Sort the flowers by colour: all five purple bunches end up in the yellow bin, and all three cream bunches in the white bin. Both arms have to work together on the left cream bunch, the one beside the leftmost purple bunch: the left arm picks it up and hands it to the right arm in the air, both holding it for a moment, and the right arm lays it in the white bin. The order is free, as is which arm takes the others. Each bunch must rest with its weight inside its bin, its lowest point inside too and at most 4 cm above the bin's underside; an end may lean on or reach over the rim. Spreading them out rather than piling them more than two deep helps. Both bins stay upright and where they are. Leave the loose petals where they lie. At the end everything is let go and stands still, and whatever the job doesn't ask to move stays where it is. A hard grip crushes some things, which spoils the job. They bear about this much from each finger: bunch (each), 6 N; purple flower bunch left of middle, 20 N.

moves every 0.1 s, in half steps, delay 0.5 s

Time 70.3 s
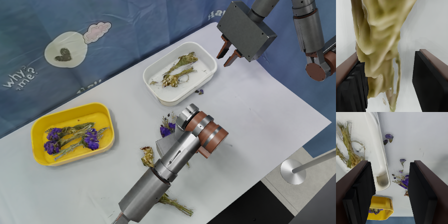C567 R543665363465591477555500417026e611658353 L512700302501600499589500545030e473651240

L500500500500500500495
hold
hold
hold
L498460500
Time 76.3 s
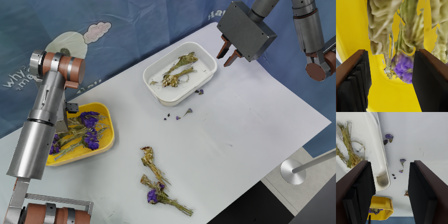C567 R543665363465591477555500417026e611658353 L421683322480598494531500405030e438624250

L506500501517408510500
L504500501519406510500
L502502500517406508500
L502502500517408508500e522506505
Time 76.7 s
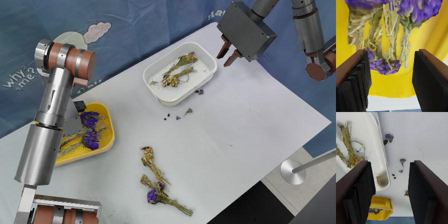C567 R543665363465591477555500417026e611658353 L432673316482598490563504422030e442628250

L504500501517408508500e518506502
L502500500517406510500
L502500500517406510500
L502500500517406508500
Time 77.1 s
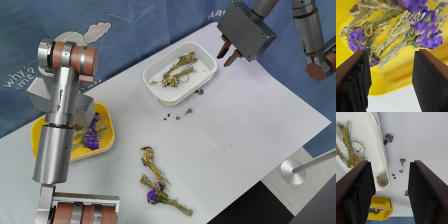C567 R543665363465591477555500417026e611658353 L432673316482598490598517487030e450631252

L504500501519404508500e520504503
L504500501519406510500e514504502
L500500498509450505500
L500502498500492500500
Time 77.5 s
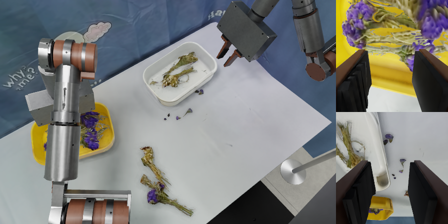C567 R543665363465591477555500417026e611658353 L432673316482598490579521558030e456632253

hold
hold
hold
hold
